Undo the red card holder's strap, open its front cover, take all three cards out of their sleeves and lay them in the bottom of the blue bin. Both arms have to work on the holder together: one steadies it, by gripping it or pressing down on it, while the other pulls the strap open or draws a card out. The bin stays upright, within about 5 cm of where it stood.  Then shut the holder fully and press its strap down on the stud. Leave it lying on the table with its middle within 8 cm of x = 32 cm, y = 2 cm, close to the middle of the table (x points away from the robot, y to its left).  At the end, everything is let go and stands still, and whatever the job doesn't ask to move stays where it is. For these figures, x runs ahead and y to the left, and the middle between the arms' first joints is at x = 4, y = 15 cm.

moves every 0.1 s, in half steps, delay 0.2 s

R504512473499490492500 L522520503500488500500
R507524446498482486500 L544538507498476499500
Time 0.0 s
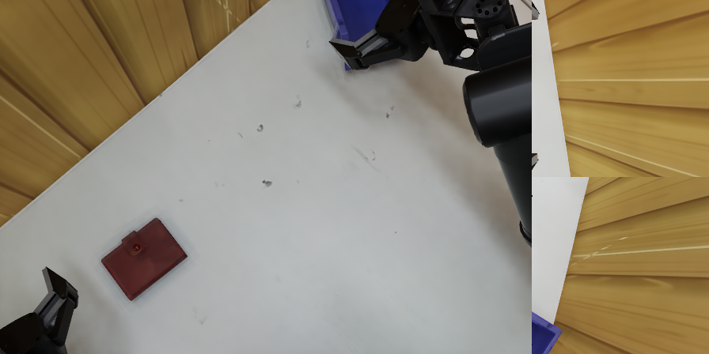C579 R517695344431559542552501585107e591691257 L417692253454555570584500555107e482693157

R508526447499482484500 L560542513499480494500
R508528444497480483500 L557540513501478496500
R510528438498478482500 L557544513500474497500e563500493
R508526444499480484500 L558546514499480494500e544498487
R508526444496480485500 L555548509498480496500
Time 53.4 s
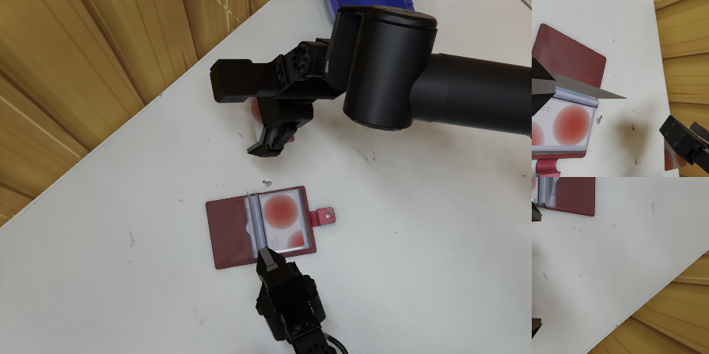C579 R487726316451586489479500598084e590667296 L493738266466562570590500544000e476691151

R544492563 L477502501
R545494564502500497490 L477506501
R547496562 L487500508
R545494564 L494494515
R547494562 L498490520
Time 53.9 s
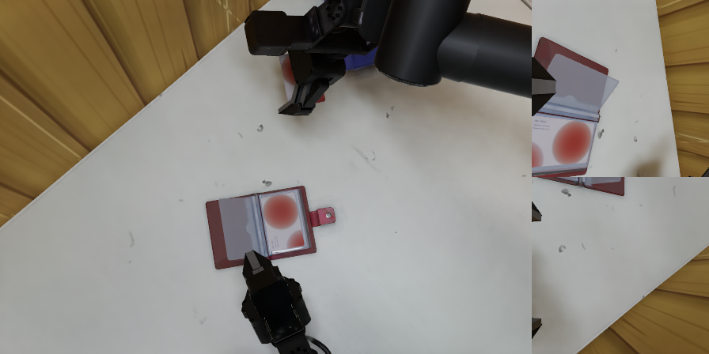C579 R498725330453588489479501598084e596661300 L489741265466562570590500544000e474691150

R545494564502502497490 L500498514
R545494564 L503504510e517506504
R544494563 L505508506e519506501
R547494562502500497490 L504512505
R547494565 L498514503
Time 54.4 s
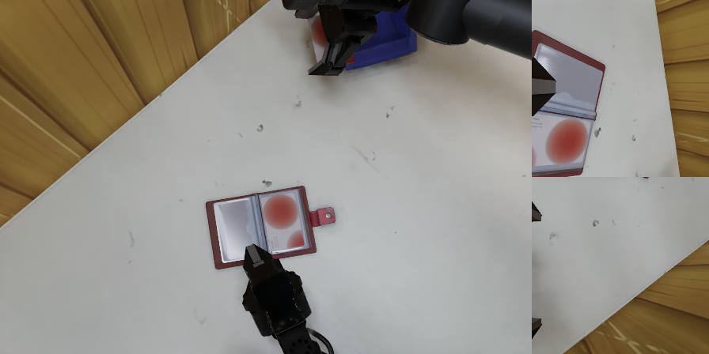C579 R509724345454588489479501598084e600656302 L490742268466562570590500544000e476691152

R545492564 L497512505
R547494562502502497490 L500492503
R547494562 L503476500
R545494561502502497490 L502464501
R529496538 L513466519491508496520
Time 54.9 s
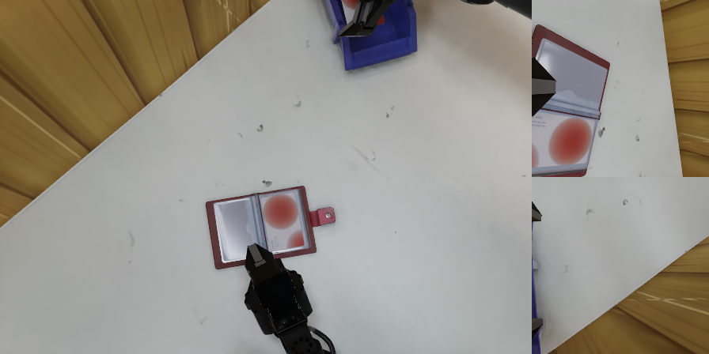C579 R520722360456589490478500598084e600652304 L490743268466563570590500544000e477692153

R510496514 L528472532478516489520
L531466546480516491534
L524472542485514494524
L518482530489510495514
L513490524492508497523
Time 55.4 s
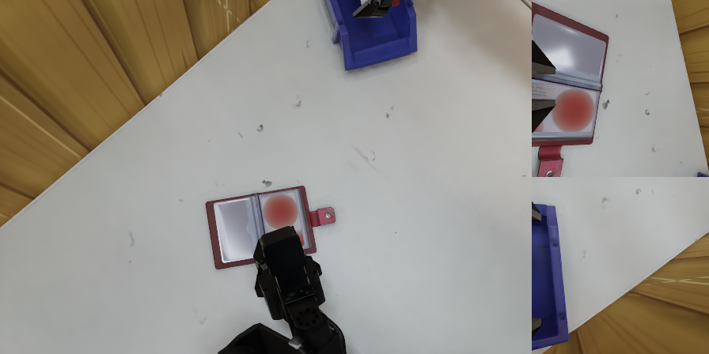C579 R523722364457590491479500598084e599651305 L499739273479576561595500532035e477692162

L512496521494510498520
L509496519496508499513
L506494516498506499500
L507494515498506499500e484494523
L508496513497506500500e481492523
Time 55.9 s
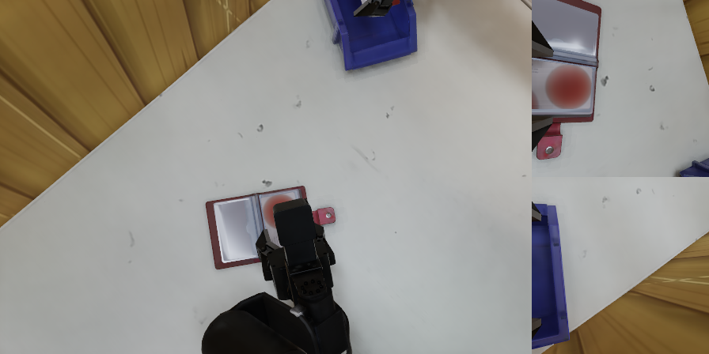C579 R524722364457590491479500598084e599651305 L502739276486581557597500524057e477692171

L505496513499506502500
L508496513500506500500
L505496511
L503494507
L499494504
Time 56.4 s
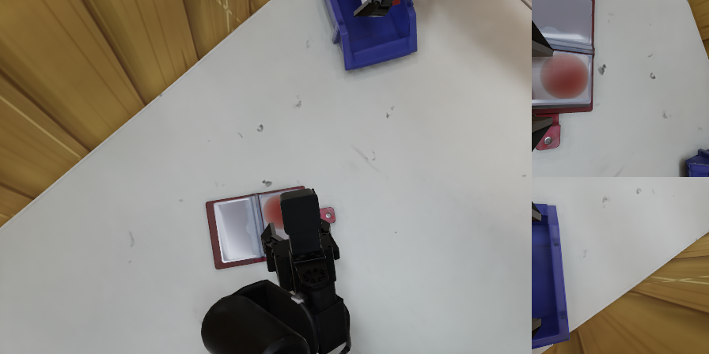C579 R524722364457590491479500598084e599651305 L505740278489582556598500519057e475691175

L499494504
L499494504
L499494504
L499494504
L500494503
L500496503
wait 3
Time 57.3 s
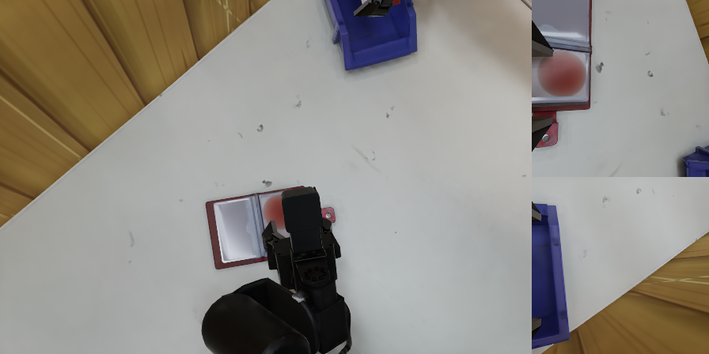C579 R524722364457590491479500598084e598652305 L505739278490582556598500519057e474691175

hold
R503530502500490500490 L493510503
R508560503500482500490 L489520505
R510558500497488498490 L492522501
R504556501 L496520499
R499564502 L500522497e485494507
R500556497 L501518496e484494506
R501546498 L500516497
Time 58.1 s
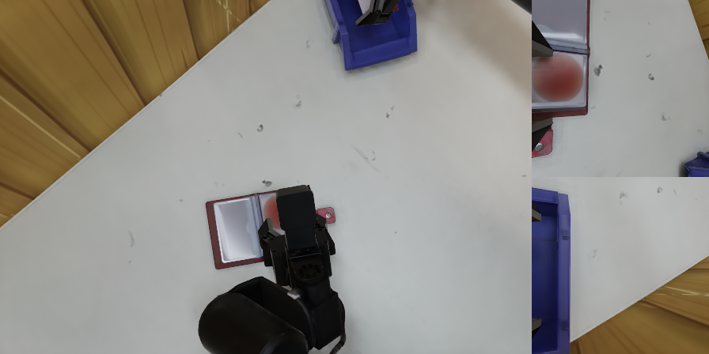C579 R525736365458590487470500595084e592656304 L503743280490581557598499520057e474691176

R499548502 L501516498
R500546497 L500512497497502500481
R500532497 L502506497497502500481
R499518502 L502504497497502500487
R500510500 L502506494497500500492
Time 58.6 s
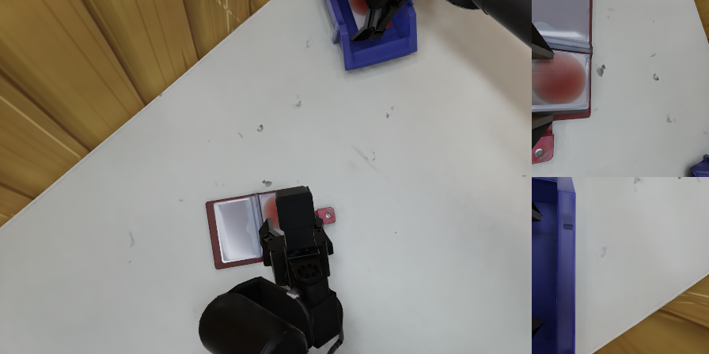C579 R525746365459590487470500595084e584659303 L503745280489582557598500519046e472690176

R498504499500500500514 L502500494498500499492
R498502499500500500511 L502494494498500499493e483494503
R498502499499500502508 L499490494e479492505
R498500499 L496486499
R498470499 L494486501
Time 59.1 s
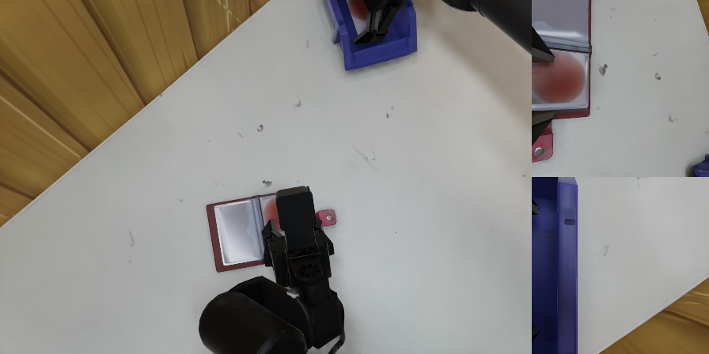C579 R525747365458590487470500595094e584659303 L503744279489582556598500519046e470689177

R498440499 L493486500
R502456501 L494490501
R501458498 L493496500
R502444497 L494498498
R500434503 L493498500
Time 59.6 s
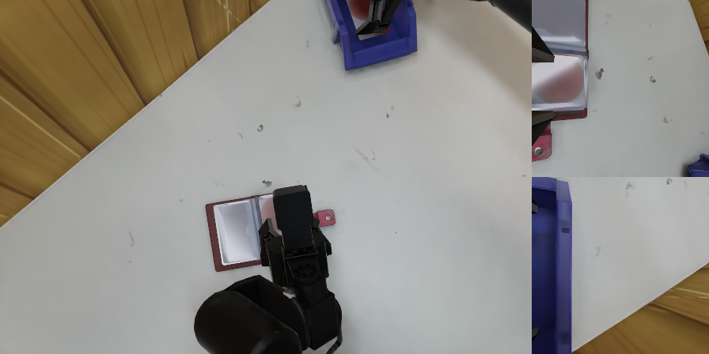C579 R525738365458590486470501595094e590656304 L502742279489582556598500519046e468688177

R502436501 L494498501e483492503
R500432500 L493500500e482492502
R499446502 L494500498
R490476473502500501488 L497504498
R484500442500502500488 L500504500
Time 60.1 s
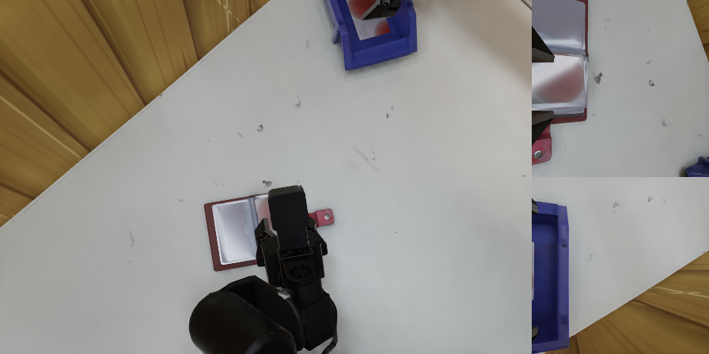C579 R525722365458590487470500595094e598652305 L500742279489582556598500519046e466688177

R483508431499500502492 L500504500
R484506432499502502486 L500502500500502500514
R484506432499502502488 L500502500500502500512
R481506433499500502492 L498502499500500500508
R483506434499502502486 L500500497
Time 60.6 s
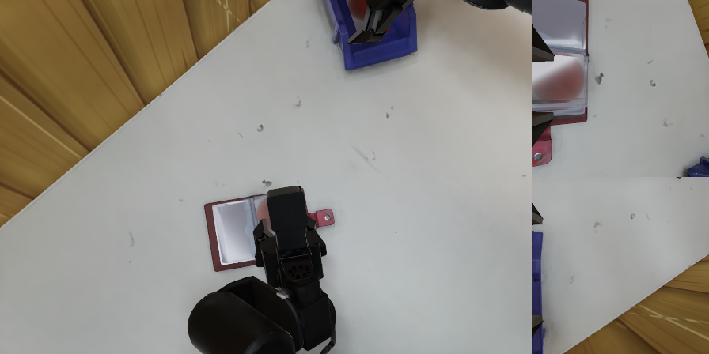C579 R520722350457589488472500596074e606651302 L500742279490582556598500518055e466687177

R483506431499502502487 L500498497e489494505
R484506432499502502492 L501496498e488494506
R483506434499502502486 L500482503
R481506433499502502488 L503470502
R481504433499502502492 L502466504
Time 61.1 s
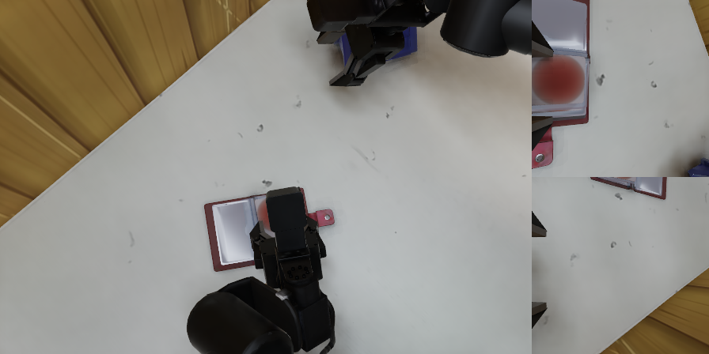C579 R515723334455589489475500597058e610652300 L500742278490582556598500519056e464687177

R480504432499502502486 L515476496513500502478
R478506431499502502487 L530488489524500505478
R478506431498500503492 L543502474520502502485
R478504431498502503486 L543502474520502502472
R480504432499502502487 L541500477522502503475
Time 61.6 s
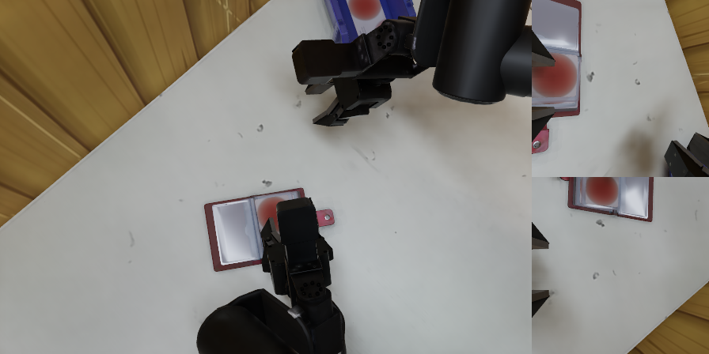C579 R511725318454588490477499597038e611656297 L503736278487575564598501519037e465688173

R478504431498502503492 L543504474520502502484
R480504432498502503486 L533518482516502502485
R479506429496502502488 L525534489514502500488
R478504431498502503492 L515540493513500502495
R477506432498502503490 L510528493
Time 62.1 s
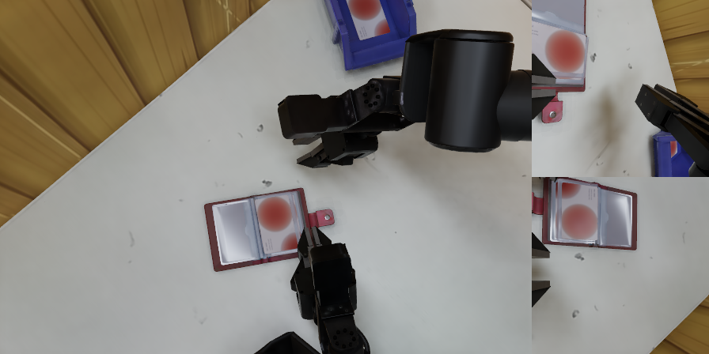C579 R506726299453588491480500598016e609664292 L511738274485559579598500519000e468690164

R479506433499502502491 L506512495
R482506438
R487504456496500502500
R491516474497502500496
R493524483
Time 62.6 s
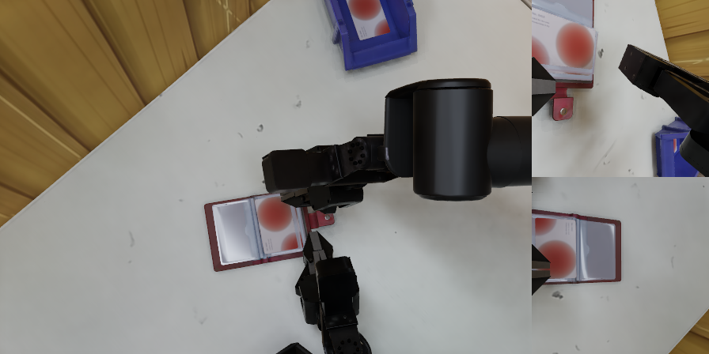C579 R501727285451587491481500598001e605672286 L512742273484557580598500519000e470690163

R494528484
R495524489
R495518489
R497516490
R496514492e500498503
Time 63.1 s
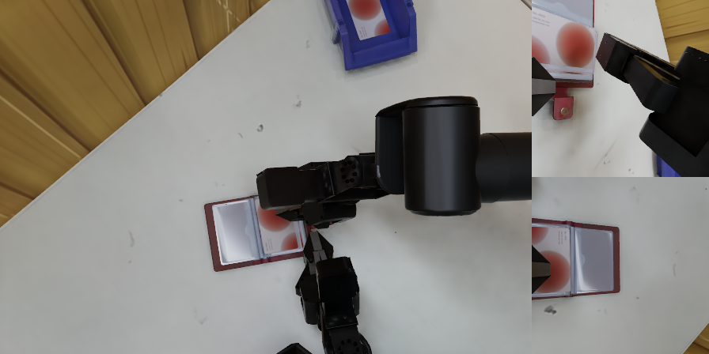C579 R500732282451587491482500598000e603674284 L512742273485557580598500519000e470690163

R497514493e499496504
R497514498
R497512498
R497506500
R497502500
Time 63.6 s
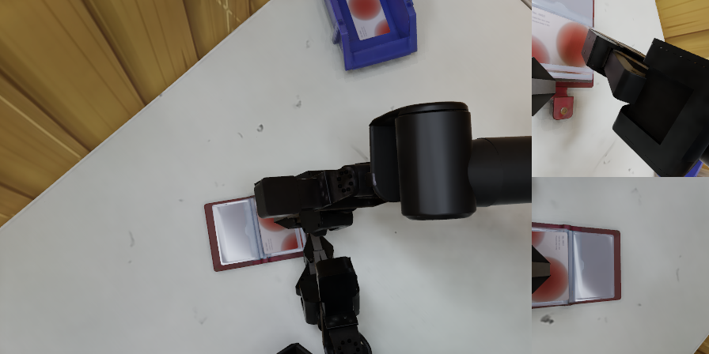C579 R499735280452587491482500598000e603675283 L513742273485557580598500519000e470690163

hold
hold
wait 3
R477508498499498502500 L502502501
R453516496 L503506500
R459522496 L503512500
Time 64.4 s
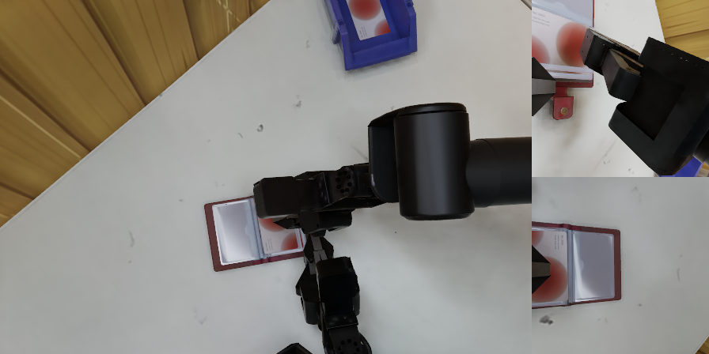C579 R497736280451587491482500598000e601675283 L513742273485557580598500519000e470691163

R476526495 L500518500
R492526497 L500518500
R497520498 L500514500
R498518496 L500508500
R499516494 L500506497
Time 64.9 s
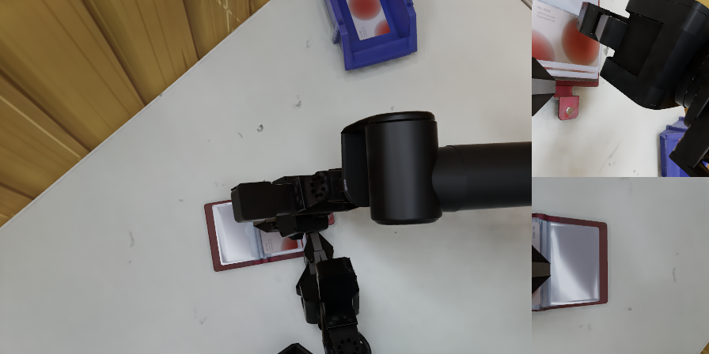C579 R491742279451586491482500598000e596678283 L513745274485557581598500519000e471691163

R502512494 L500506497
R505510493 L500506497
R500508493 L500506497
R496508492 L500506497
R493506493 L500506497
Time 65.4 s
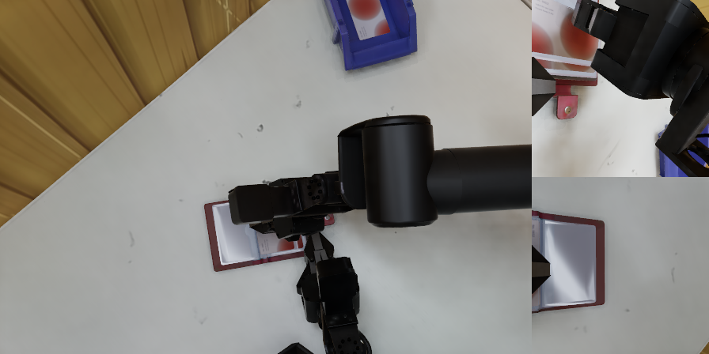C579 R490743279450586491481500598000e595678282 L513745274485557581598500519000e471691163

R490504493 L500506497
R495498497 L500506497
R502492501 L500506497
R511496505 L500506497
R519500508 L500506497
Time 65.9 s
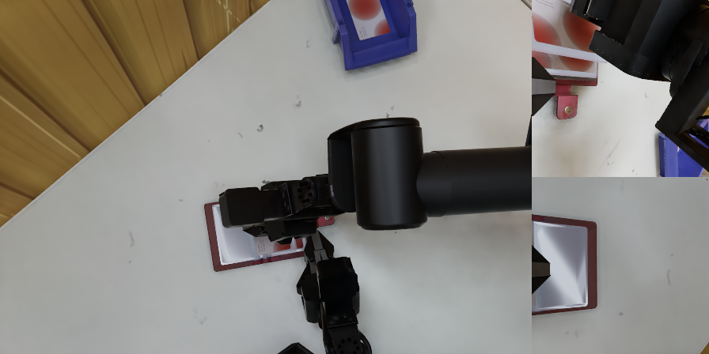C579 R488743278451587490482500598000e593679282 L513745274485557581598500519000e471691163

R515510503 L500506497
R507514497 L500506497
R502510494 L500506497
R503508492 L500506497
R499508492 L500506497
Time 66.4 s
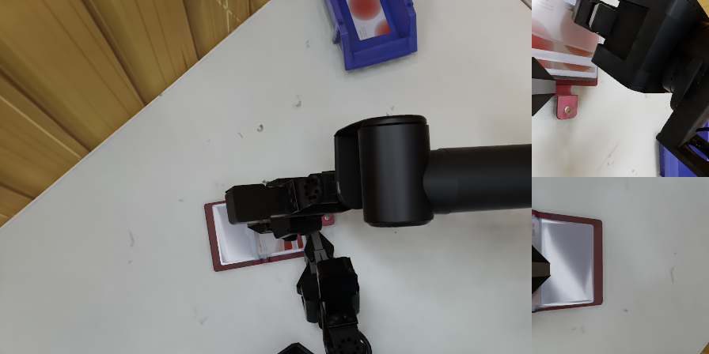C579 R489743279450586491481500598000e594679282 L513745274485557581598500519000e471691163

R493506490 L500506497
R496500495 L500506497
R503494500 L500506497
R513496506 L500506497
R520500507 L500506497
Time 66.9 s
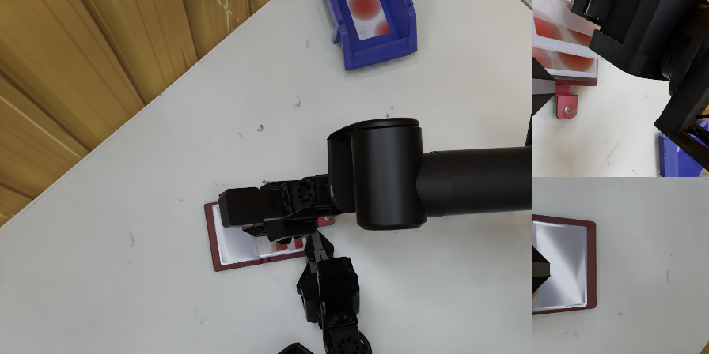C579 R487743278450586490481500598000e593679282 L513745274485557581598500519000e471691163

R515508503 L500506497
R506512495 L500506497
R503510495 L500506497
R505510493 L500506497
R497508493 L500506497
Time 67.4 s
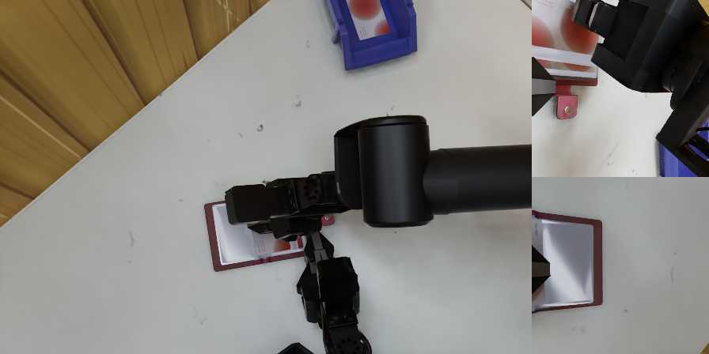C579 R489743279450586491481500598000e594679282 L513745274485557581598500519000e471691163

R491506491 L500506497
R496500495 L500506497
R503494500 L500506497
R514496505 L500506497
R520500507 L500506497
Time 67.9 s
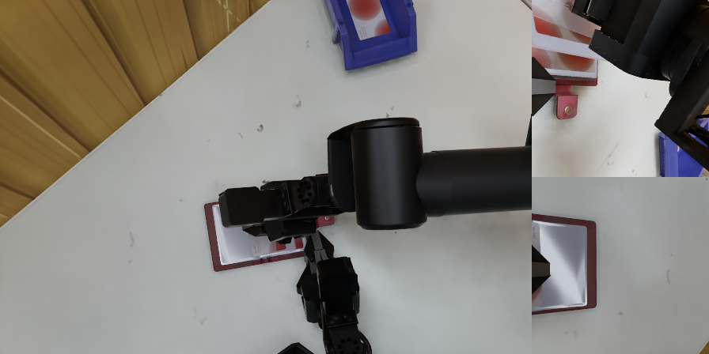C579 R488743278451586490482500598000e593679282 L513745274485557581598500519000e471691163

R515508503 L500506497
R505512496 L500506497
R503510495 L500506497
R505510493 L500506497
R499508492 L500506497
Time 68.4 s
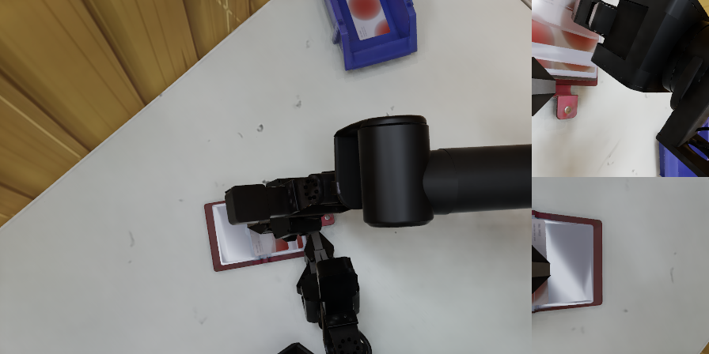C579 R489743279450586491481500598000e594679282 L513745274485557581598500519000e471691163

R491506491 L500506497
R496500495 L500506497
R503494500 L500506497
R503482502501500498525 L500506497
R500474503500500500525 L500506497
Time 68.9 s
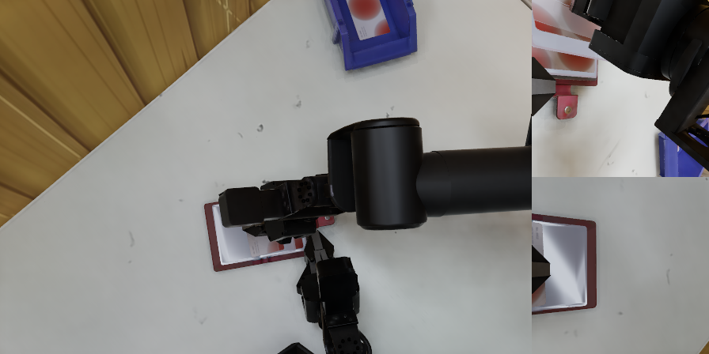C579 R487743278450586490481500598000e593679282 L513745274485557581598500519000e471691163

R498472503500500503519 L500506497
R494490501499500512518e523490506 L500506497
R495504497496500519514e540490499 L500506497
R505514496496500512509 L500506497
R505514496496500512515 L500506497
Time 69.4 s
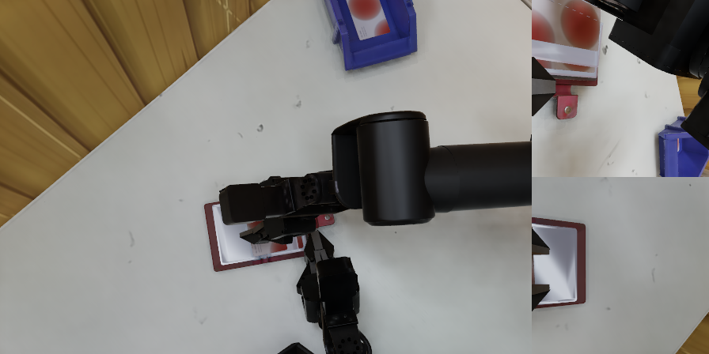C579 R486738278445583490481499598031e594678283 L513745274485557581598500519000e471691163

R498508496496500519513 L500506497
R505514496497500515508 L500506497
R507510497497500505527 L500506497
R504504501498500499526 L500506497
R502498504500502500540 L500506497
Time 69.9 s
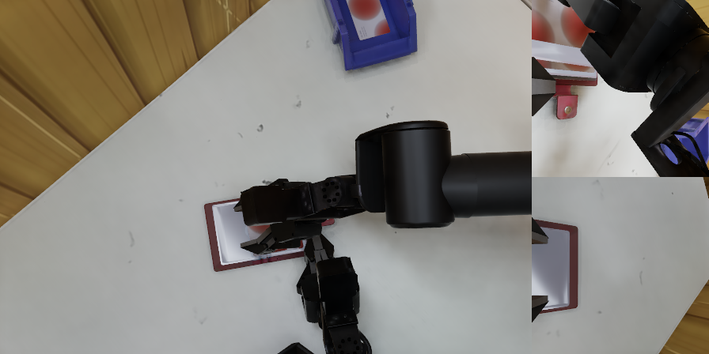C579 R485740276434574487481500598052e602677280 L513745274485557581598500519000e471691163

R502498501500500500528 L500506497
R501496498500500500517 L500506497
R501496498 L500506497
L500506497
L500506497
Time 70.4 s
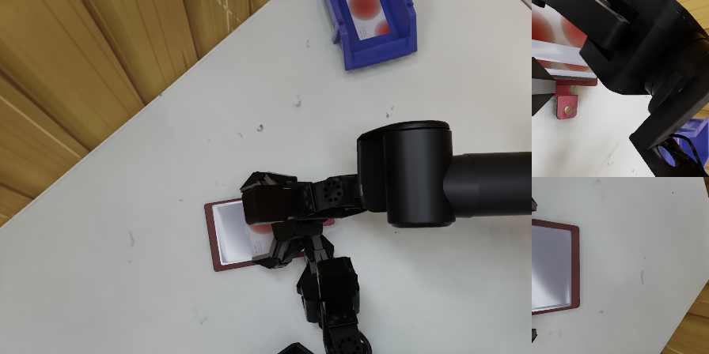C579 R485740277434574488482500598097e602677280 L513745274485557581598500519000e471691163

L500506497
L500506497
L500506497
L500506497
L500506497
L500506497
L500506497
L500506497
L500506497
L500506497
L500506497
R491510496500496500500 L500506497
R483520493 L500506497
R479520492500494500500 L500506497
R483514493 L500506497
R490512497 L500506497
R496514499 L500506497
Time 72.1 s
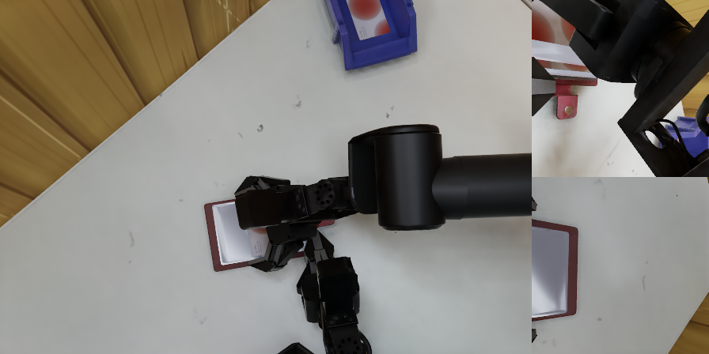C579 R483744275435574486478500598097e600678280 L513745274485557581598500519000e471691163

R498514499 L500506497
R498512499 L500506497
R498510496 L500506497
R501504498500500500491 L500506497
R506496499500500500491 L500506497
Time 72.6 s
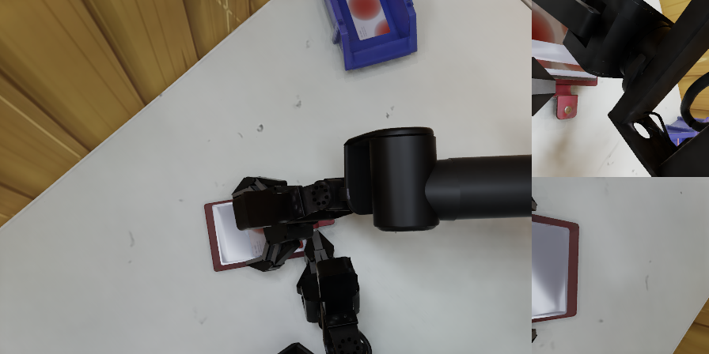C579 R482746276435574486478500598097e599679280 L513745274485557581598500519000e471691163

R504496501500500500476 L500506497
R502498501500500500481 L500506497
R500500500500500500488 L500506497
R500500500500500500488 L500506497
R500500500500500500488 L500506497
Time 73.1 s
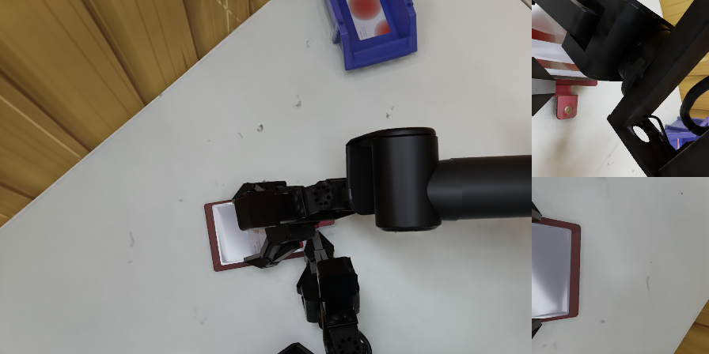C579 R483746275435574486478500598084e597679280 L513745274485557581598500519000e471691163

L500506497
L500506497
L500506497
L500506497
L500506497
L500506497
L500506497
L500506497
L500506497
L500506497
L500506497
L500506497
L500506497
R497500500500504493490 L500506497
R496498502501508488490 L500506497
R494496501505504476490 L500506497
R494494498507500466490 L498506496
R491492499508498464490 L498496496
R490490497507498466490 L500488497
R490492500505500479490 L494488484493500500500
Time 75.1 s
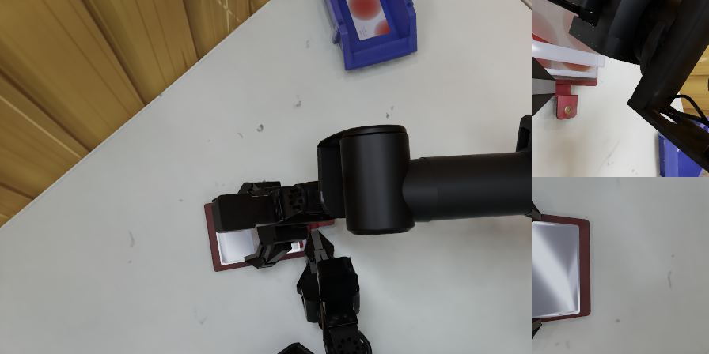C579 R484747276455589491482501598084e587681281 L513745273485557581598500519000e471691163

R487490501503500492490 L487488474488498499500
R497498500 L459494481494498498500
R496498499 L440498492
L449502496
Re498492513 L474502501
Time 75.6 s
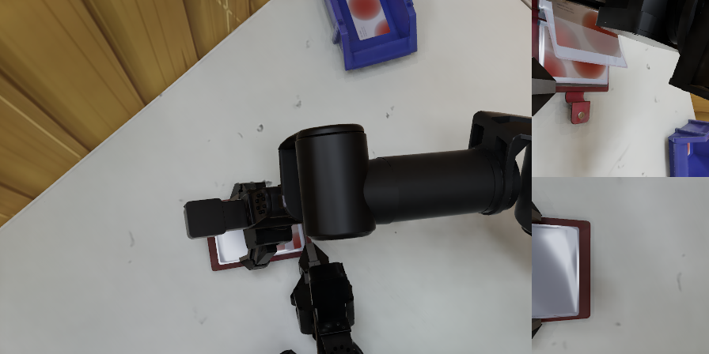C579 R483745276465593493482500598084e576681282 L507745268486562577598500519000e467689160

Re500490514 L493502503
R499500509 L493506503
R488504499 L494504501
R477508494 L494504501
R465508490497500510490 L496504499
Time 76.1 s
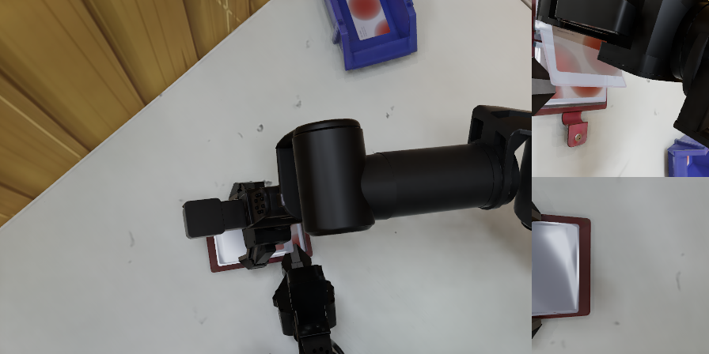C579 R483746276465594494482500598084e576680283 L505745269486561578598499519000e465688158

R463508491497500518490 L496504499
R467506491497500515490e503496507 L496504499
R463502491496500512490e491494509 L496504499
R456492496498500506490 L496504499
R457488492 L496504499
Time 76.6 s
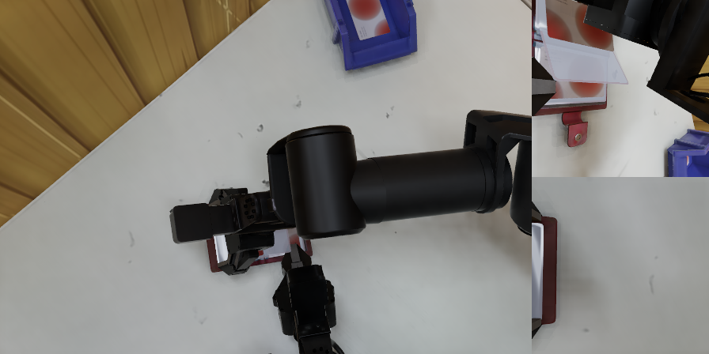C579 R473747274454589491481500598084e573680283 L505745269486561578598499519000e465688158

R466468513 L493498500499494502500
R479452537 L492492501499490502500
R481444551 L492486504500488500500
R488444555 L495482504500490500500
R494446557 L493482503500492500500
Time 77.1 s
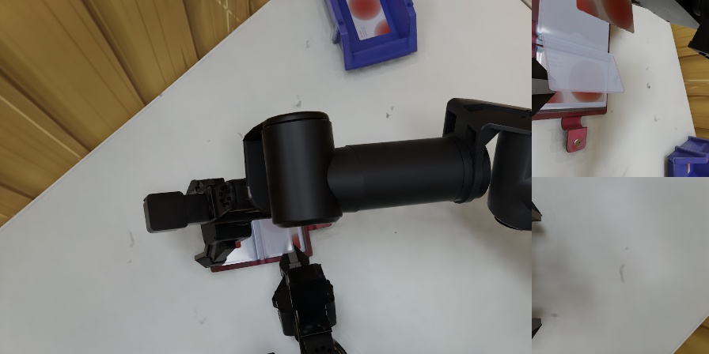C579 R465739278454588490481501598084e568677286 L503744269481562576597500524000e466689159

R497456552 L493484503
R515470552 L492482501501494498500
R532480555 L486480500501490498500e511504491
R534484559502500501490e538458544 L486482500500490500500e511504491
R535486554502498501490e539456542 L482482497502488501500
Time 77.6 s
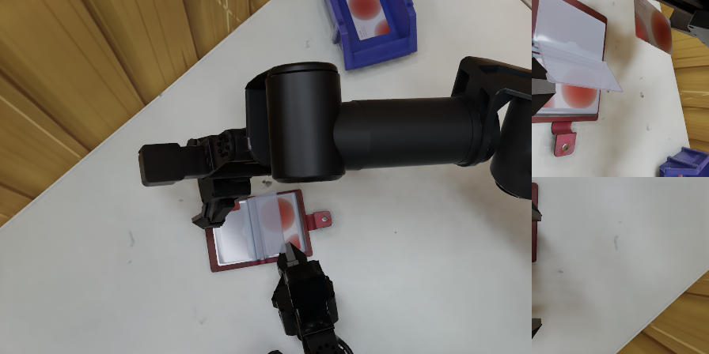C579 R467731290454588490480501598084e569671293 L502741268477562575596500530000e467689158

R540490561 L480480498503488500500
R543492557501498498490 L477482498501488498500
R543492557 L472488498500488500500
R543492560 L471492496500490500500
R545494561500500500490 L471494496500490500500
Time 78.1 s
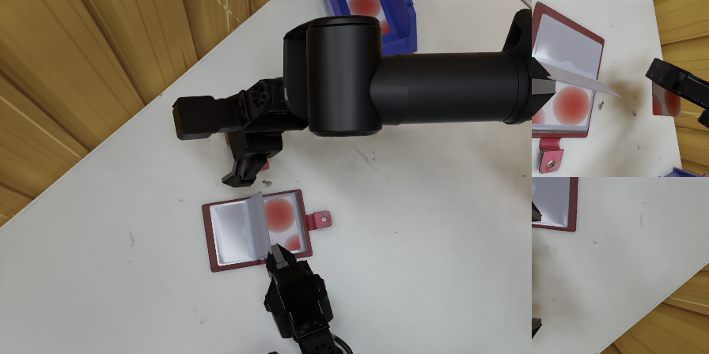C579 R477728304455589490478500597084e579663301 L497737268469562572592500539000e469690156

R545494561 L470496498502494501500
R545494564500500500490 L472502498
R545494561 L471504496
R544494563501502498490 L472506498
R543492560 L477508498
